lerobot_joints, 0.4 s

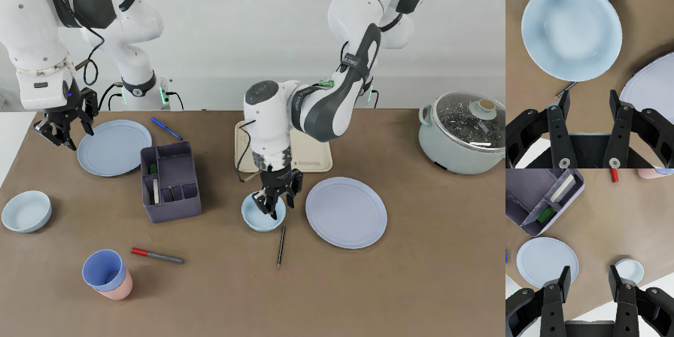R joints 14 -6 -11 -107 -4 101 -52, 529 -385 292, 1 -6 -100, 84 -53 4, 48. L joints -23 25 -18 -97 30 124 94, 605 72 91, 25 18 -95, -56 83 1, 54. Camera 1041 -33 886, -58 3 -81, 3 100 2
{"right_j1.pos": 14.2, "right_j2.pos": -6.3, "right_j3.pos": -10.6, "right_j4.pos": -106.5, "right_j5.pos": -4.3, "right_j6.pos": 100.6, "right_j7.pos": -52.3, "right_grip.pos": 55, "left_j1.pos": -22.7, "left_j2.pos": 25.1, "left_j3.pos": -18.0, "left_j4.pos": -96.8, "left_j5.pos": 29.7, "left_j6.pos": 123.7, "left_j7.pos": 94.5, "left_grip.pos": 62}

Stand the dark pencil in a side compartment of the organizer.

{"right_j1.pos": 14.2, "right_j2.pos": -6.3, "right_j3.pos": -10.6, "right_j4.pos": -106.5, "right_j5.pos": -4.3, "right_j6.pos": 100.6, "right_j7.pos": -52.3, "right_grip.pos": 56, "left_j1.pos": -21.4, "left_j2.pos": 34.9, "left_j3.pos": -16.3, "left_j4.pos": -92.1, "left_j5.pos": 32.9, "left_j6.pos": 129.9, "left_j7.pos": 96.6, "left_grip.pos": 62}
